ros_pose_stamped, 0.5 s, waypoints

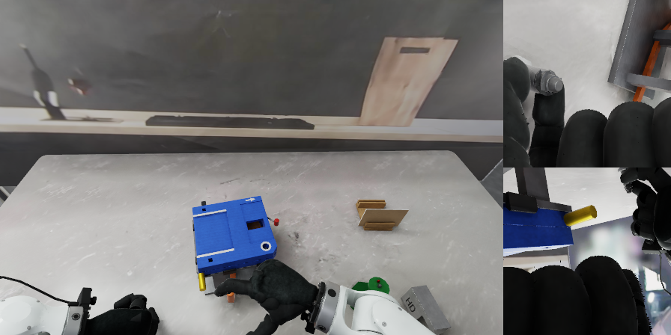R 268 10 151, -41 74 -53, -78 -58 -22, 72, tips -27 -105 192, -10 -199 205, 2 -129 114, 45 -151 89, 21 -128 75. L 297 232 31, 50 3 -86, 6 -100 0, 11, tips -15 151 200, -17 160 188, -16 130 115, -2 131 104, 11 127 98. Camera 86 -10 711, 72 0 -70, 1 -100 1
right_pose: {position: {x: 0.2678, y: 0.0102, z: 0.1509}, orientation: {x: -0.804, y: 0.344, z: 0.381, w: 0.300}}
right_gripper: {position: 0.0715}
right_thumb: {thumb_x: -0.0268, thumb_y: -0.1045, thumb_z: 0.1923}
right_index: {index_x: -0.0097, index_y: -0.1986, index_z: 0.2045}
right_middle: {middle_x: 0.0020, middle_y: -0.1294, middle_z: 0.1138}
right_ring: {ring_x: 0.0447, ring_y: -0.1508, ring_z: 0.0889}
right_little: {little_x: 0.0210, little_y: -0.1276, little_z: 0.0749}
left_pose: {position: {x: 0.2968, y: 0.2321, z: 0.0313}, orientation: {x: -0.965, y: -0.029, z: -0.260, w: 0.010}}
left_gripper: {position: 0.0110}
left_thumb: {thumb_x: -0.0153, thumb_y: 0.1506, thumb_z: 0.2001}
left_index: {index_x: -0.0171, index_y: 0.1602, index_z: 0.1879}
left_middle: {middle_x: -0.0161, middle_y: 0.1304, middle_z: 0.1154}
left_ring: {ring_x: -0.0021, ring_y: 0.1313, ring_z: 0.1041}
left_little: {little_x: 0.0115, little_y: 0.1272, little_z: 0.0975}

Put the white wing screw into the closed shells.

right_pose: {position: {x: 0.2698, y: 0.0103, z: 0.1529}, orientation: {x: -0.804, y: 0.344, z: 0.382, w: 0.300}}
right_gripper: {position: 0.0296}
right_thumb: {thumb_x: -0.0004, thumb_y: -0.1282, thumb_z: 0.1858}
right_index: {index_x: 0.0114, index_y: -0.1621, index_z: 0.1891}
right_middle: {middle_x: 0.0020, middle_y: -0.1294, middle_z: 0.1139}
left_pose: {position: {x: 0.2968, y: 0.2321, z: 0.0563}, orientation: {x: -0.966, y: -0.027, z: -0.258, w: 0.009}}
left_gripper: {position: 0.0000}
left_little: {little_x: 0.0114, little_y: 0.1272, little_z: 0.0974}
